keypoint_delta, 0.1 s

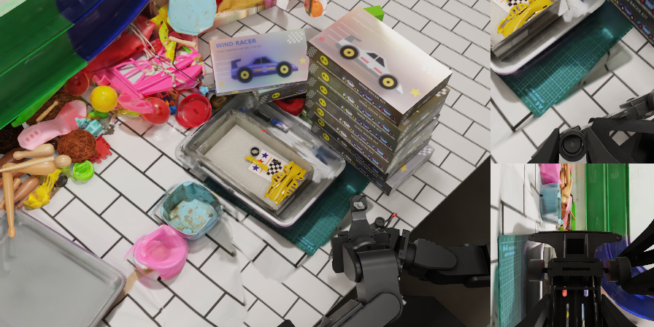R 224 1066 446, -95 0 30, 0 -100 0, 36. L 197 1021 434, -9 77 64, 99 1 12, 19. Camera 1151, 0 86 51, 100 0 0

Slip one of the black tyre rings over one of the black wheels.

R499497499501466500501537500 L497493510500514481508515482
